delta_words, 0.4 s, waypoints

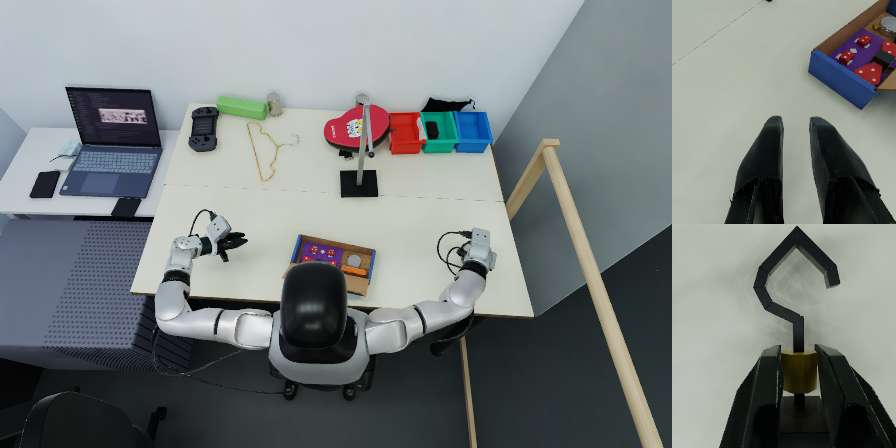R 406 1027 459, 12 91 40, 97 -2 -26, 20. L -261 943 489, 72 50 47, 55 -2 -83, 14. Camera 1072, 1 87 49, 100 -1 0

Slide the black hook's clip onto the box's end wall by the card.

R left 129 up 104 away 11 ccw 23 tipleft 1 close 13 L right 0 open 1
